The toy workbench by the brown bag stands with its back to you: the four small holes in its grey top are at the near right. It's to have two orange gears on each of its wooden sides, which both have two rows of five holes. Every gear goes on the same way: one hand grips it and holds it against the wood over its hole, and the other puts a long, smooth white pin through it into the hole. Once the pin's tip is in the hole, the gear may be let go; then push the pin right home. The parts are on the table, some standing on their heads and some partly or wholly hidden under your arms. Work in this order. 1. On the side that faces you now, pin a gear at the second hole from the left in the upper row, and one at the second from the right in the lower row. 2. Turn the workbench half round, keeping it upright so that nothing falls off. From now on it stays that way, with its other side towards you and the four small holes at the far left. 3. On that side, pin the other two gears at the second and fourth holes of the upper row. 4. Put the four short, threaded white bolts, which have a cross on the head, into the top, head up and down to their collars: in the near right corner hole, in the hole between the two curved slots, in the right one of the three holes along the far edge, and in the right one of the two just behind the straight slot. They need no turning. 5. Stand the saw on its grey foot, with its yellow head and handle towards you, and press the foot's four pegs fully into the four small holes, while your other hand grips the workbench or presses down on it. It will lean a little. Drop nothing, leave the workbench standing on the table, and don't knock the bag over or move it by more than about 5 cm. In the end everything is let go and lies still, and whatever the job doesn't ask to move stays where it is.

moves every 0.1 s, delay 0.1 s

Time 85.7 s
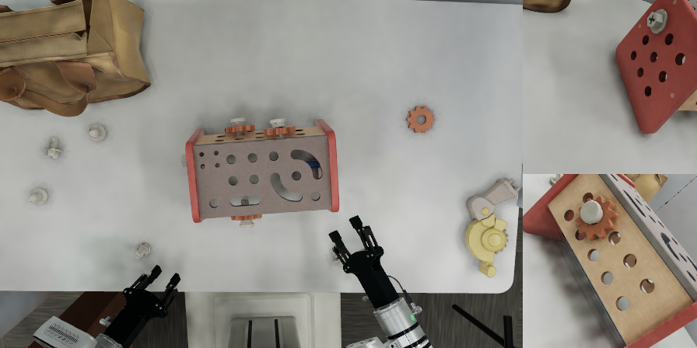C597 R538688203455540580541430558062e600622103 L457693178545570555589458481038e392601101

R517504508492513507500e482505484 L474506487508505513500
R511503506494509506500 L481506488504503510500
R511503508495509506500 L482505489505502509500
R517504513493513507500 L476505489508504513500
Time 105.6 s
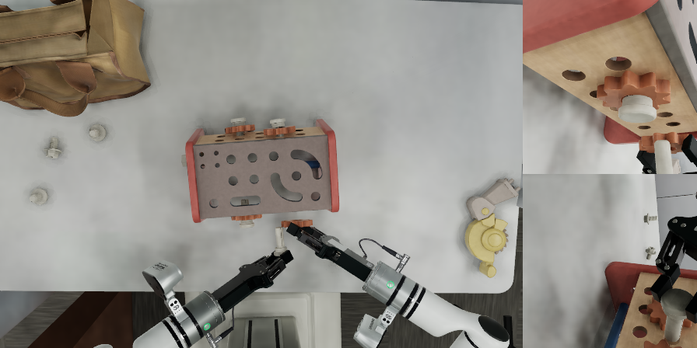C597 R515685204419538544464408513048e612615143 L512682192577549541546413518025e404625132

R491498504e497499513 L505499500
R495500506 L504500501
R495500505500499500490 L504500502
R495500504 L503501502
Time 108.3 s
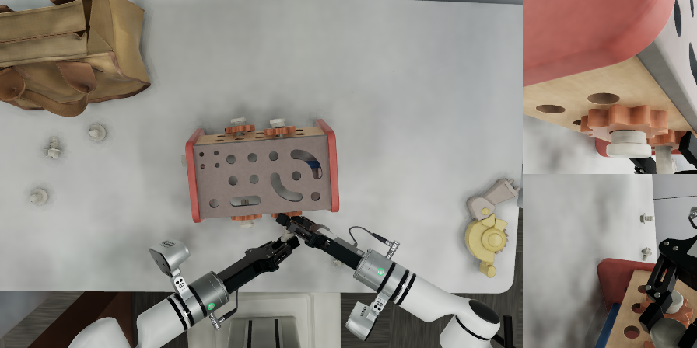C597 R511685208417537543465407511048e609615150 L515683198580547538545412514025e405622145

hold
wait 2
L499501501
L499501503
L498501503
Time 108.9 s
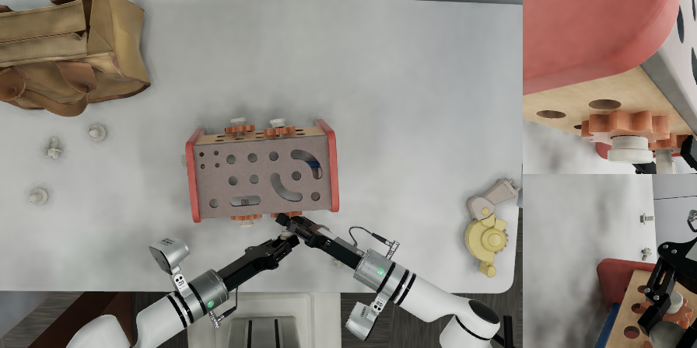C597 R511685208417537543465407511048e609615150 L515684199580547538546412514025e405622147

L499500501
hold
L501501501
L500502501
L499502500
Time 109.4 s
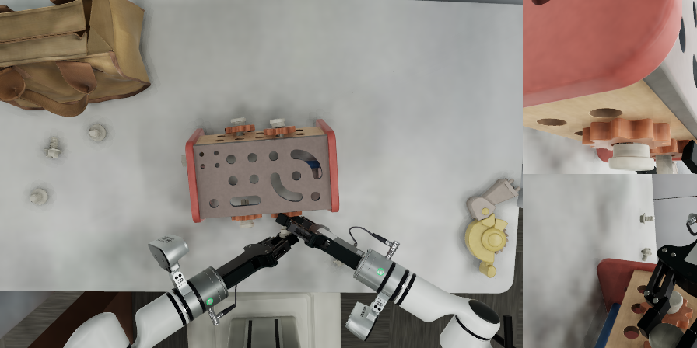C597 R511685208417537543465407511048e609615150 L514684200580547538546412514025e405621148

L499501500
L498499500
L499499501
L500499501
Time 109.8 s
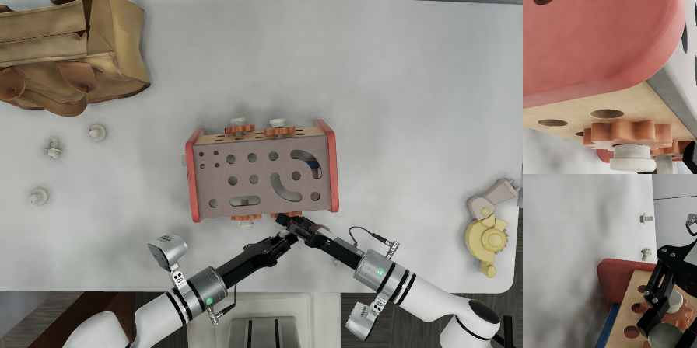C597 R511685208417537543465407511048e609615150 L514684200580547538546412514025e404621148

L501500501
L502500501
L501501501
L500502501
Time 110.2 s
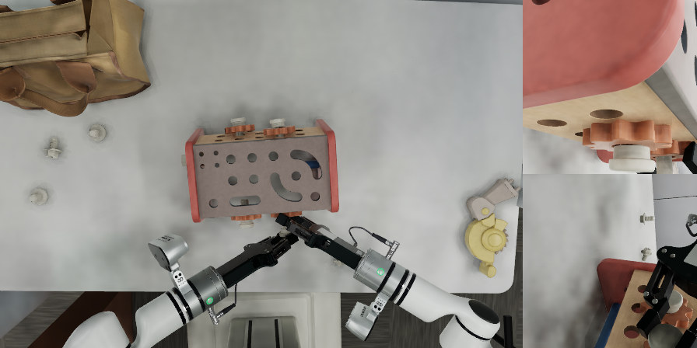C597 R511685208417537543465407511048e609615150 L514684200580548538546412514025e405621148

L500501502
L500500502
L499500504
L499501505
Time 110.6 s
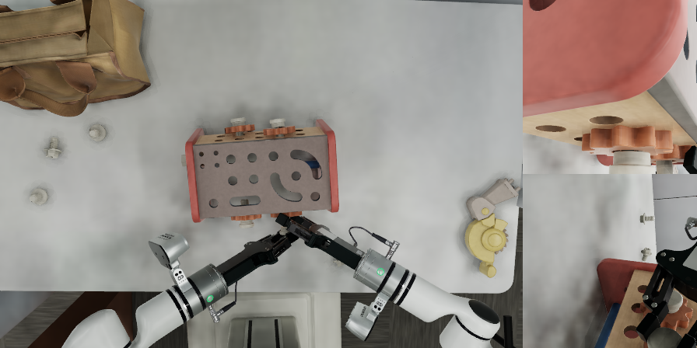C597 R511685208417537543465407511048e609615150 L514684201580547538545412514025e405621149

L499501503
hold
hold
hold
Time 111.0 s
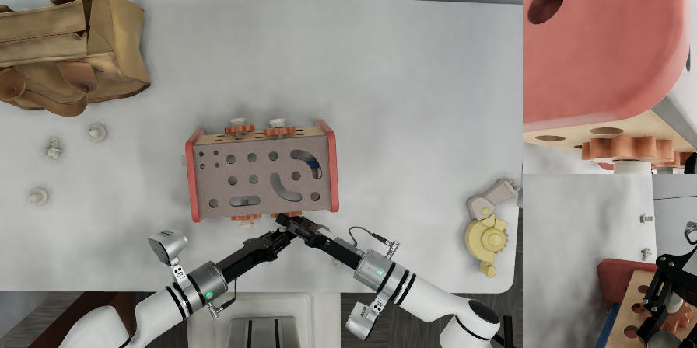C597 R511685208417537543465407511048e609615150 L514684202580547538546412514025e405620150

R500500500500500500514
hold
hold
R500500500500500500491
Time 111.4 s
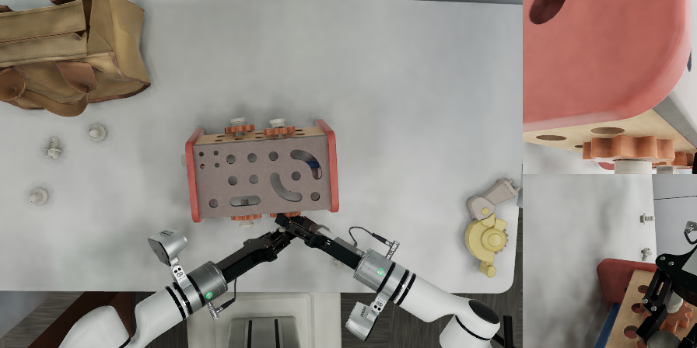C597 R511685208417537543465407511060e609615150 L514684202580547538546412514025e405620150

R500500501500500500490
R500500500500500500494
hold
hold
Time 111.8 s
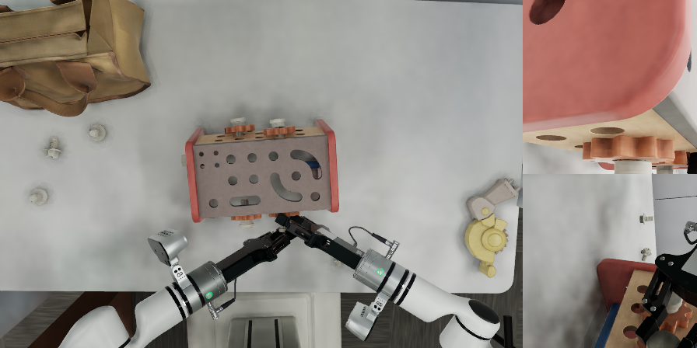C597 R511684208417536542465407511051e609615150 L514684202580547538546412514025e405620150

hold
R500500500500500500510
R500500500500500500510
R500500500500500500506
hold
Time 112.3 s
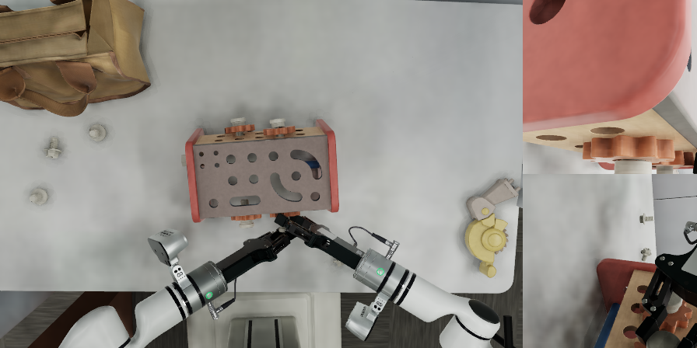C597 R511684208417536542465407511060e609615150 L514684202580547538546412514025e405620150

hold
hold
R509496496
R517493492
R516496494
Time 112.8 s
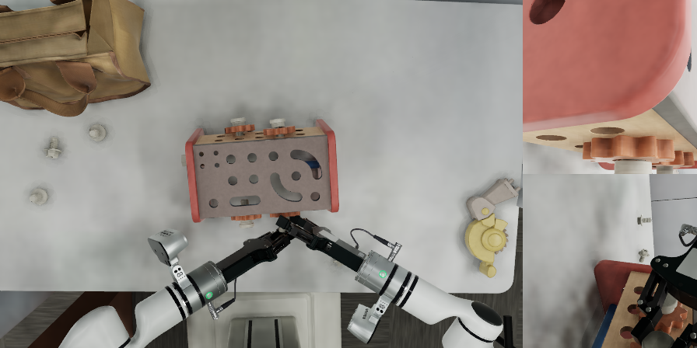C597 R513683207417536542465407510061e610614149 L514684202580547538546412514025e405620150

R514497495 L500500501
R513495494
R513496494
R511496495
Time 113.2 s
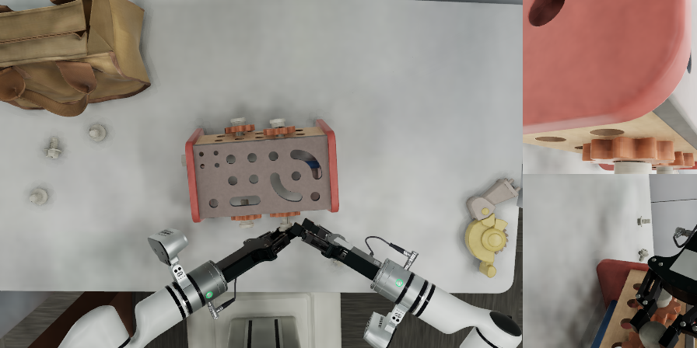C597 R518681205417536542465407510061e614611147 L514684202580547538546412514025e405620151

R507498497
R503500499 L500500502
L500501504
L500501505
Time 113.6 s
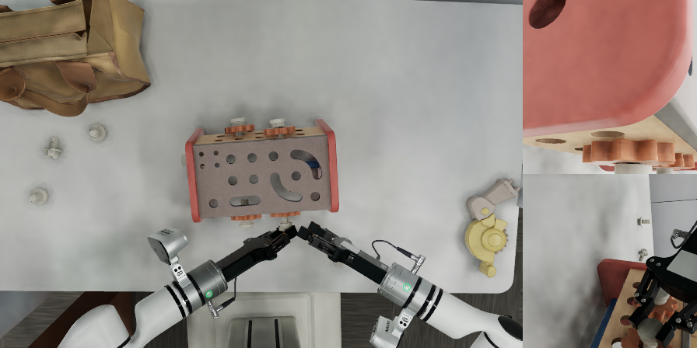C597 R520680204417536542465407511061e615609146 L514684203580547538546412514025e405620151

L499500505
L499500504
L500501505
L500501505
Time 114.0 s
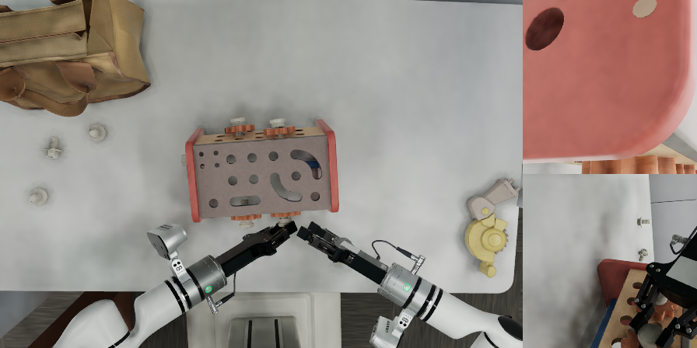C597 R520680204417536542465407511061e615609146 L514685204580547538546412514025e405619153

L500501505
L500500503
L499500502
hold
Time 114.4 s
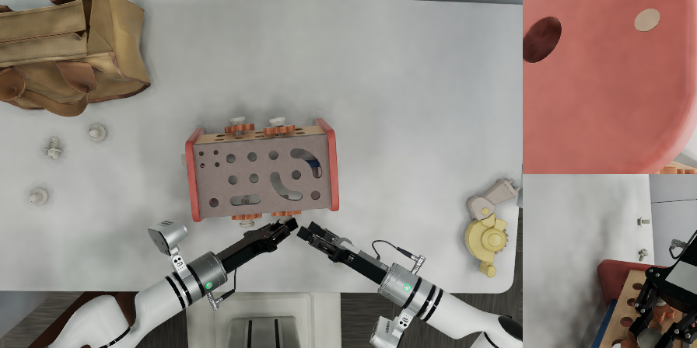C597 R520680204417536542465407511061e615609145 L514685206580547537545412514025e406619155

hold
hold
R504503495495506502500 L499500501500500500514
R508505491489511504500
R511508490487513504500 L498499497500500500511
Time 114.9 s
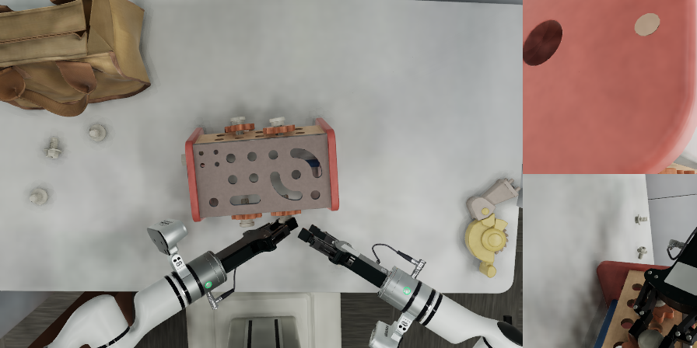C597 R521681202418537545467407517061e616610143 L514685206580547538546412514032e405618155

R512507492487514504500 L497497493
R512508490487514504500 L489495487500500501500
R511508490487513505500 L483493483501499502500
R510508491487513504500 L473499484502498507500
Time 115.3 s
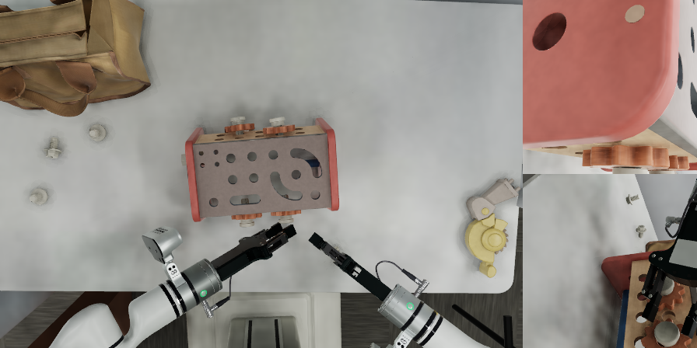C597 R525684197425541552479411540061e617610132 L511683202580548538546412513038e403618151

R509506492488512504500 L466505486502497511500
R506504494492508503500 L474506490501498509500
R506505495493508502500 L474507492502498509500
R506504494491509503500 L469506493504497511500
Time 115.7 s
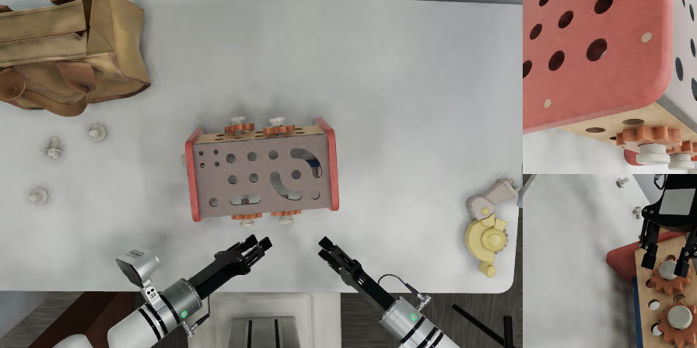C597 R529686194431546556490417555061e617610124 L500684197572556541557418512038e397617138

R506505493491508503500 L469508492502497511500
R507504494492509503495 L469508496502497511500
R508505493490510504495e494502476 L466507501504498513500
R505505493491509503500 L471507500503498511500
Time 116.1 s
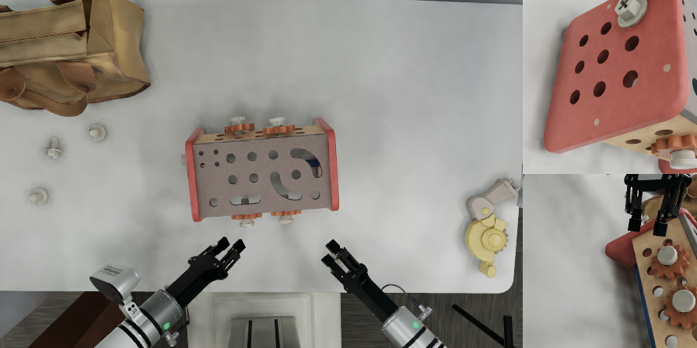C597 R531688191436550559502425567058e615611117 L487686196560565547569428511038e396617127

R505505493494507501500 L472506505503498511500
R506505492491509503500 L468506510504497512500
R507505494491509503500 L471506511503497511500
R506504494492509503500 L473506512503498510500e498498502
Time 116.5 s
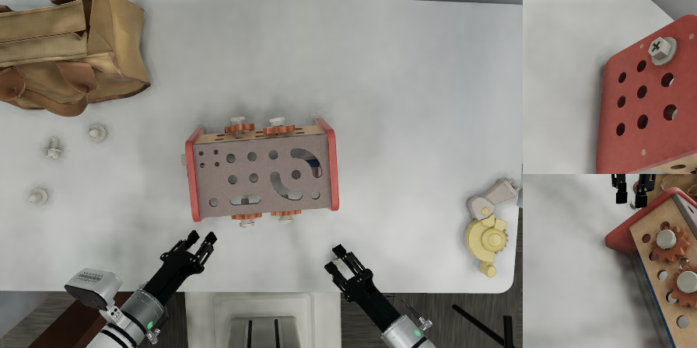C597 R534690188442555559513434574056e613611109 L474689199546572552580441510038e395616123

R506505494492509503500 L473504516504498511500e498499505
R505505493491509504500 L470505517504498512500
R506504493491509504500 L471505517503498511500
R506504494491509503500 L471506517503498511500
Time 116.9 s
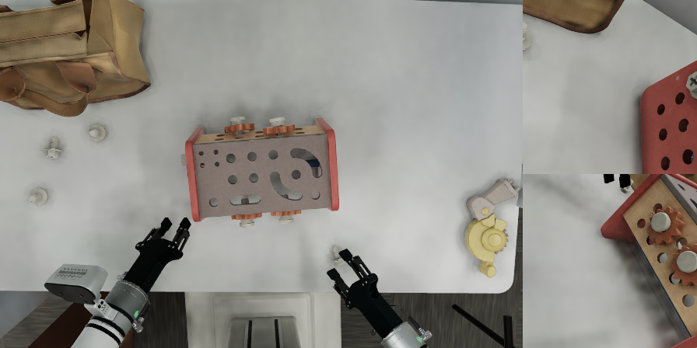C597 R537691185446560559526445579056e610611103 L462692205532576557588454511038e395616124

R506505494491509503500 L472505517504498511500
R506505493491509503500 L472505517504498511500
R506505492491509503500 L472505518503498512500
R505504493492509503500 L473505518503498511500
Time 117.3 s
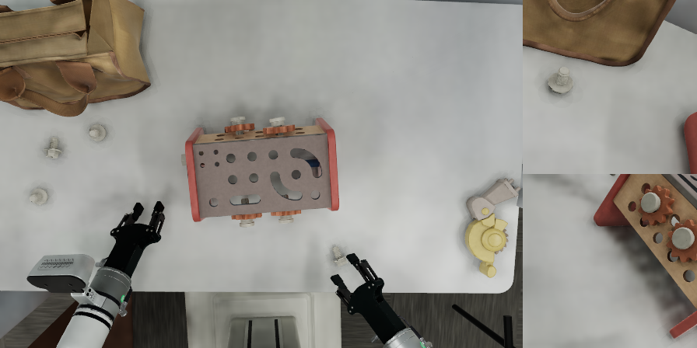C597 R539693182451566558538457582056e607611097 L448695211517577561594470512038e396617126

R506504493492509503495 L474504518504498510500
R506504493491509504495 L471505517504498511500
R506505493491509504500 L473505517504498511500
R505504494492508503500e487503489 L475504517503498511500
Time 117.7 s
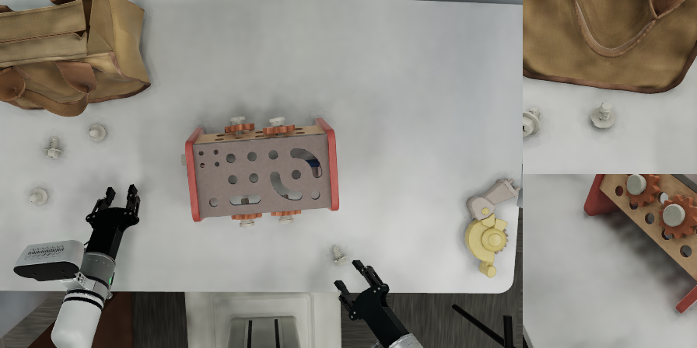C597 R542695179455571555551469580052e603611092 L435697218502576565598485514038e398619128

R504504494493508503500 L478504516503498510500
R503503495493507503500 L481503514503499508500
R504503496495505502500 L486503510502499506500
R502501499497503501500 L492501508502500503500
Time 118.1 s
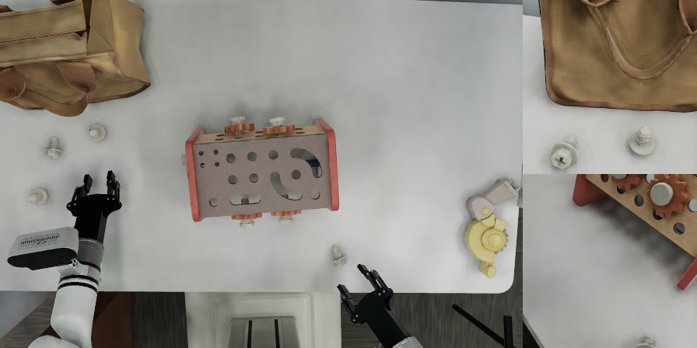C597 R544697176458575552560479578052e599612089 L425699224490573568599499517038e400621130

R504503496494506502500 L499500504
R505503494492508503500
R505504493492508503500
R502502497496505502500
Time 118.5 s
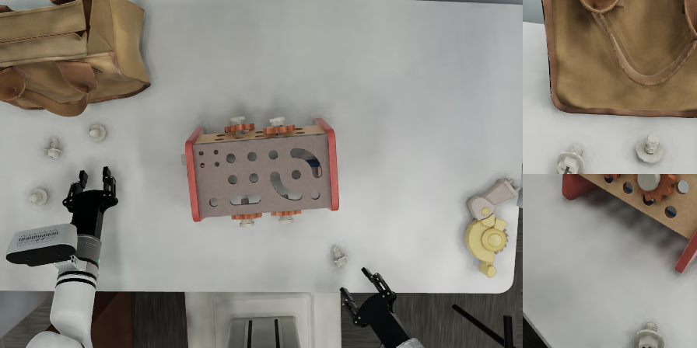C597 R546698174460578548567489573052e597612088 L424699225489572569599500516038e401622130

R501501498497504501500
R503502497496504501500
R504502497496505502500e501501501
R503502497495505502500
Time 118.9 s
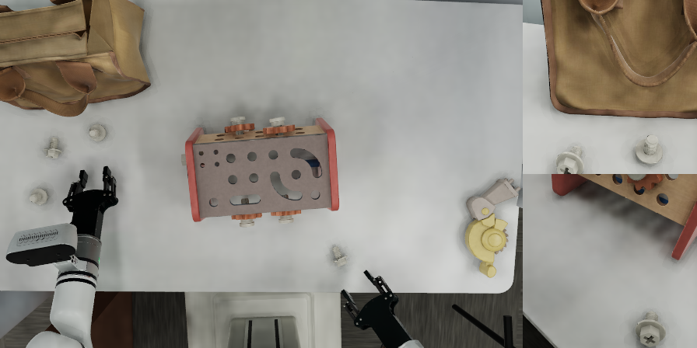C597 R547699172462580546572494569052e595613087 L424699226489572569599500516038e401622130

R504503496495504501500
R503502499497503501500
hold
hold
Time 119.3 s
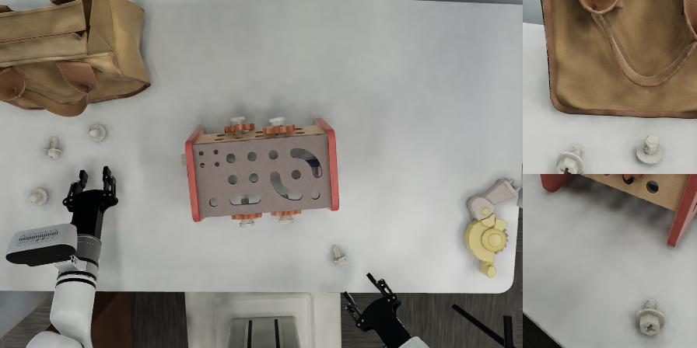C597 R548700171463582544576500565052e595613087 L424699226489572569599500516038e401622130

hold
hold
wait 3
R494505507497508498500 L499502511508499502500
R488511514495515496500 L497504523515499503500
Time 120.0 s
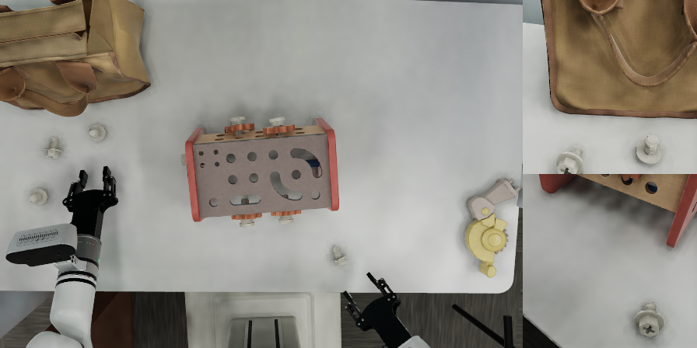C597 R548701171464583543577500563052e593615087 L423699227488570571599500517038e402623129

R484511518496515497500 L501508523517501502500
R485511517496513498500 L503506525518501503500
R489512512498509499500 L505509521515501503500
R492512508499505500500 L511510520513503502500
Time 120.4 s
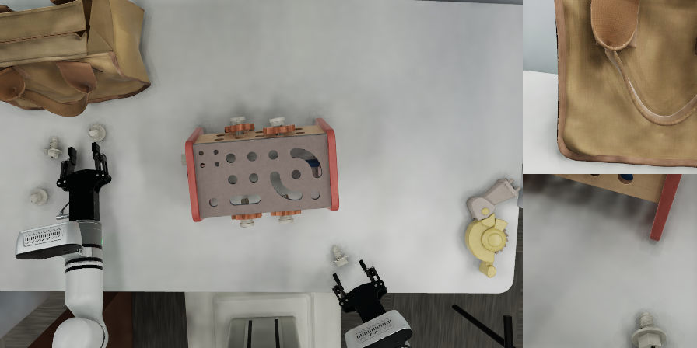C597 R544706177477587543588500548052e573627089 L419700238483549586598500520038e416632124

R497513504e501504506 L508510517509503503500
R497512504e508503506 L506506518507504505500e500500533
R500507502501499499481 L503504514504503504495
R501502500500499500481 L500505510502501502495
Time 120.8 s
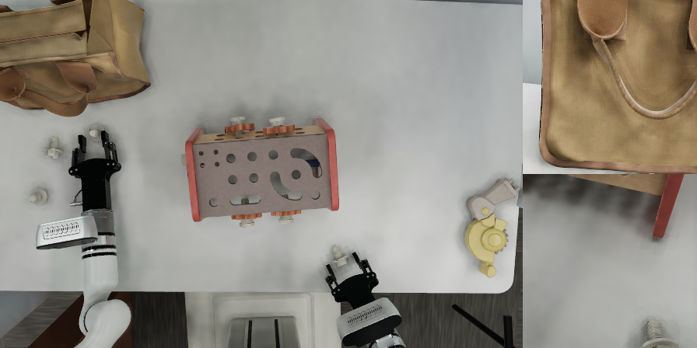C597 R542711179478588543590500544048e570629091 L421706243484539591598499518038e423635131

R500499500500500500474 L501503505501500501480
R501500499500500499483 L504499503501501501482
R500500499500500500487 L503498502501501500489
R499500499500500500487 L502499501
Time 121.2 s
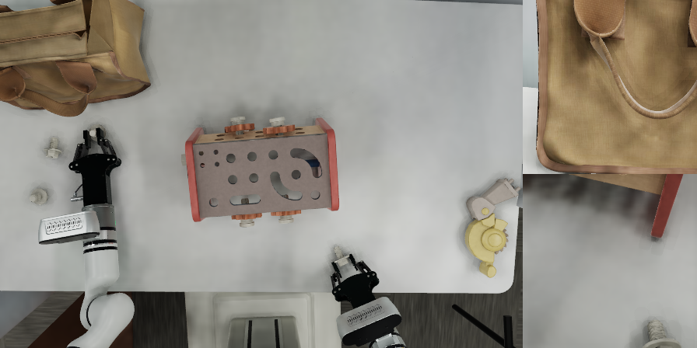C597 R542711179479587544590500544031e570629091 L421707244484538591598500517018e423635136

R500500499500500500487 L501499501
hold
hold
R501490500 L500499501500500500483
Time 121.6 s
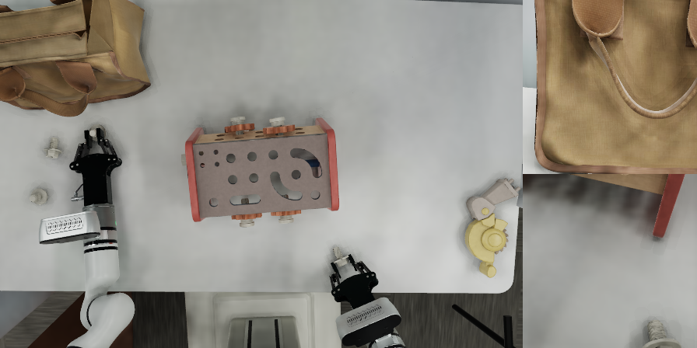C597 R542711179478587543590500544031e571629091 L421707245484537591599500517017e423635136

R501482500 L500499501500500500483
R501483500 L500499500500500500489
R501492498e508499500 L499500500500500500489
R502498499e508499501 L499495500500500500489
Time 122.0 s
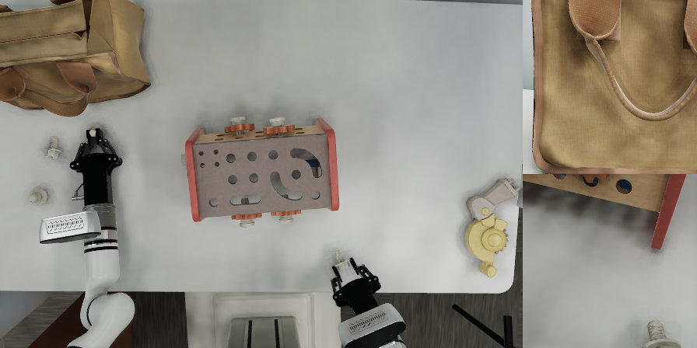C597 R542705179478587544590501544031e571629091 L421707245484537592599500517011e423635136

L499491500
L499491499e491497495
L499495498e491497498
L498494500
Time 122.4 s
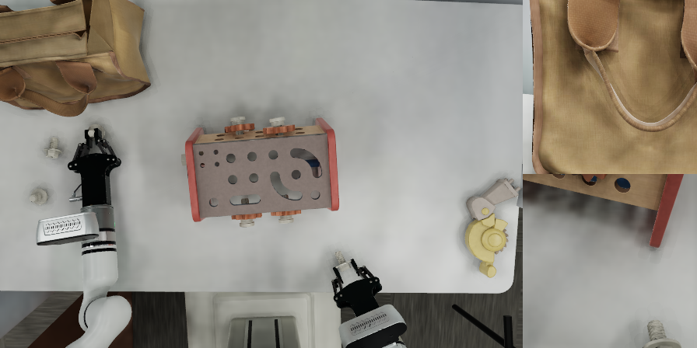C597 R542705178478587543590500544031e572628091 L422704245485537592599501516012e421635134

L499494500
L499494499
L499495499
L499497499
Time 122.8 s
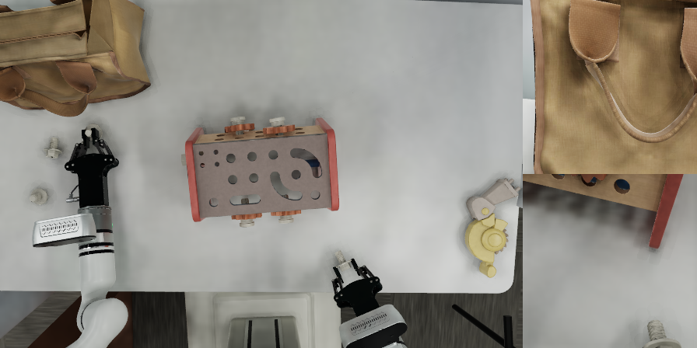C597 R542705179478587543590500544031e573628091 L421701245484537592599501516012e420634132

hold
hold
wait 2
R497494505494504504490 L504501493495496494490
R495488509488508507490 L507502486490493488490
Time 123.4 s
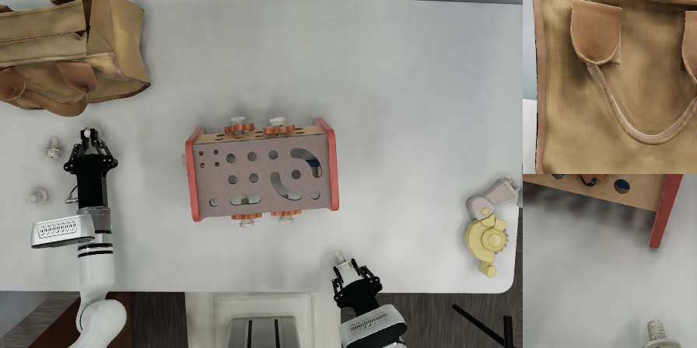C597 R543705178479588542590502543031e573630093 L421700245484538591598501517012e420634131

R488482514487508509490 L513506481489492483490
R487483512487508510490e523518556 L512507480489491483490
R486483513487508510490e530511557 L509505482489491484490
R496486512487506507490 L507504482488492486490e477490509
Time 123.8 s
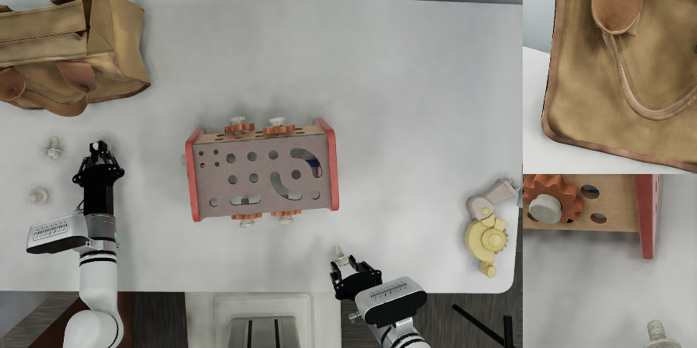C597 R540698183471592527594522526031e577637111 L425702238484555582594485529012e419634125

R493485511486507508490 L507502483488492487490e479490511
R490484510486508509490e515497547 L507502484489492487490
R488484511487507510490e517493543 L508503483489493487490
R496485512487507508490 L508502483489493487490
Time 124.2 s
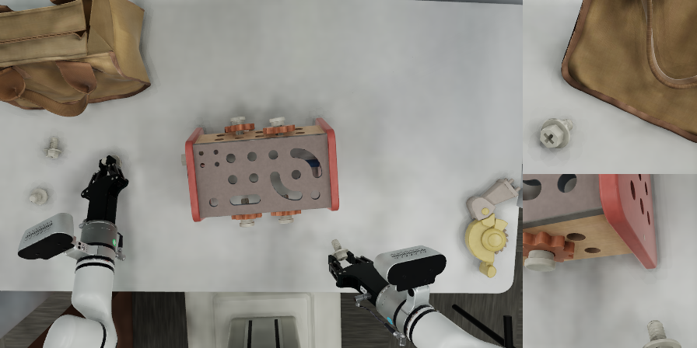C597 R537692187462592512592537507031e582638132 L429703230488571569586472544011e412630129

R495485510486508508490 L508501484489493488490
R493484510486508509490 L508502484489493488490
R493485511486509509490e509488529 L509501484489493487490
R493485511486509508490e510487527 L509501484488493487490
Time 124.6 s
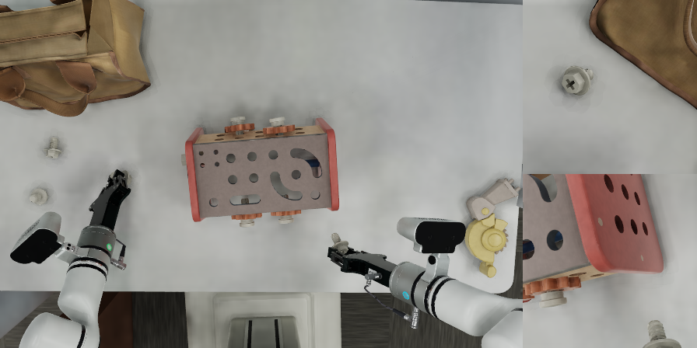C597 R535686192451587499586549486031e585635146 L433704223496583555574465558011e407627132

R496484512487509508490 L509502484488493487490
R495484511487508508490 L509502484489493487490
R494485511486509508490 L508502483489493487490
R494484512486509509490 L508502483489493488490
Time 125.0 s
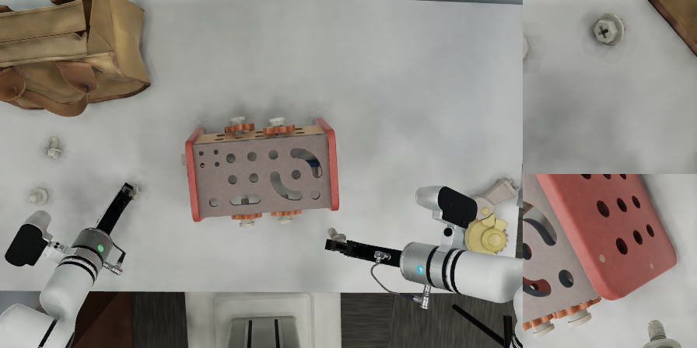C597 R533680197440579490576554464031e587630156 L437704216509591541559462571012e404624136

R495485511486509509490 L508502483488493488490
R494485511486509508490 L509502483488493487490
R494484511486509508490e505485517 L509501483489492487490
R494484511486509509490e505484516 L509502482489492487490
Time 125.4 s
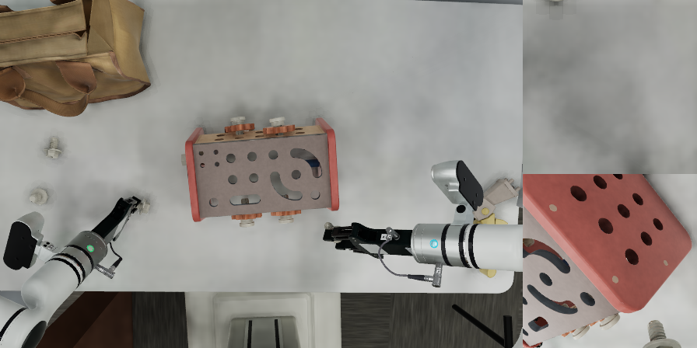C597 R530673201428567483563553443031e587626164 L441705209523593527544465583012e402622138

R496486514486510507490 L509502482488493487490
R495486514486510505490 L509502482488493487490
R494487514487511503490 L511501484489493487490
R494489514487511501490 L511501483489492487490
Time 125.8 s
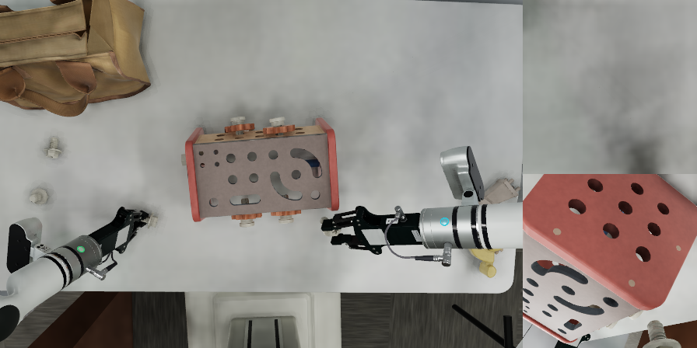C597 R528667206419556481548544424031e587620170 L444706202538591515528473592012e401621138

R494492514487511498490 L511501483488492486490
R494492515487512496490 L512502482488493486490
R494494515487511494490 L513501483489493486490
R494495515487511493490 L514500483489493486490
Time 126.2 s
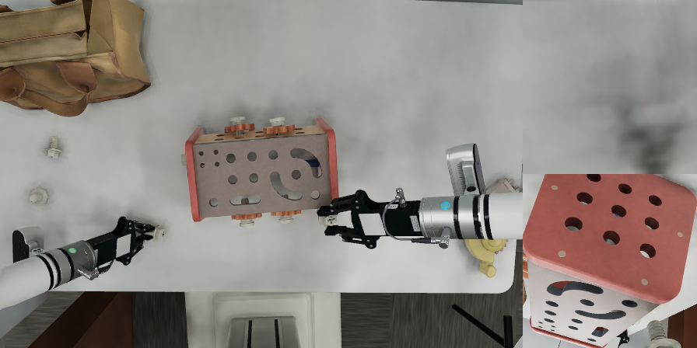C597 R525663212418555484534525409031e586617173 L448706195554584506513485598012e402622139

R493494516488511493490 L513501484489493487490
R494495515488511494490 L512502486490494488490
R496502512491508495490 L510505491493496491490
R498510508494505497490 L508508495496497495490
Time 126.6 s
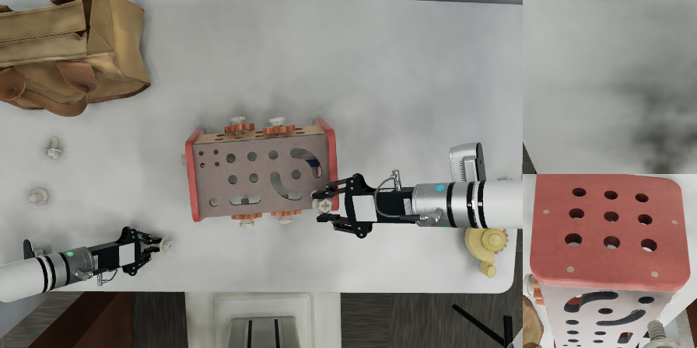C597 R523661218421560486520505402031e583614177 L451708189567574500502498600012e405623142

R499508503497503498490 L506510498498499497490
R500504500 L504511499
R499503499 L504505501500500499514
R499503498 L503501501500500500509
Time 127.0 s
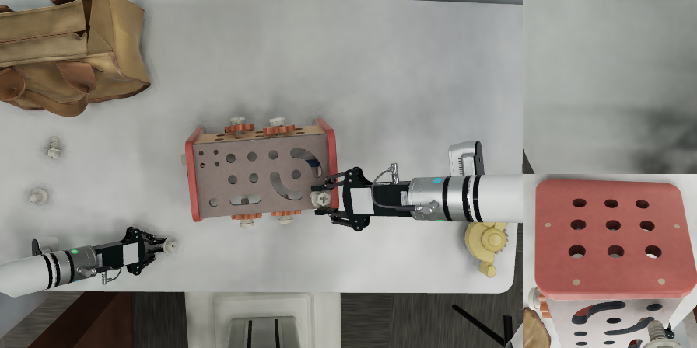C597 R522663220422561487517501401031e582613178 L452712188570571499501500600012e407624145

R500503498 L502500500500500500506
R500503498 L502500499
L501501498
L501501499
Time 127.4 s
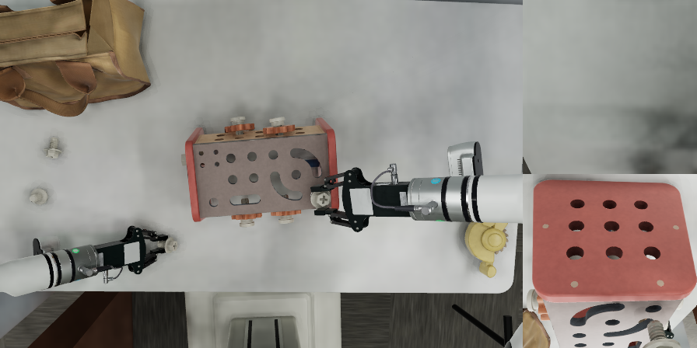C597 R522663219422561487517501401031e582614178 L453711188570571500500500600020e407625145

L501500499499500500516
L500498499500500500515
L499494500500500500509
L496492499
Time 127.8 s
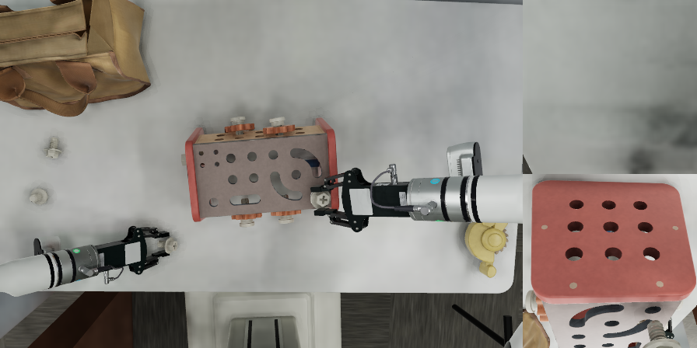C597 R522663219422561487517501401031e582614178 L453711188570571500500500600034e407625144

L495492499
L495494499
L496494500
L496494501
